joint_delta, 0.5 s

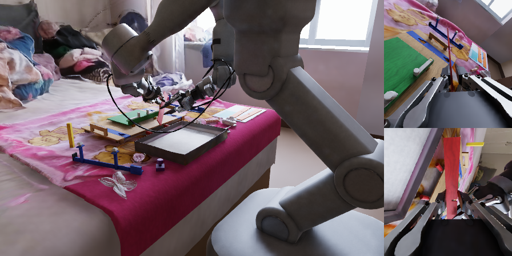R joints -160 -81 53 104 42 -39 58, 439 33 97, 74 48 -47, 29 40 87, 29. L joints 23 -52 37 -77 -62 24 31, 493 -21 114, 17 -82 -54, -75 -47 47, 12. Camera -461 948 466, 59 -73 -33, -78 -63 0

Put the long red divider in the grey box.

R500499500500500500501489 L500501502503499496501488
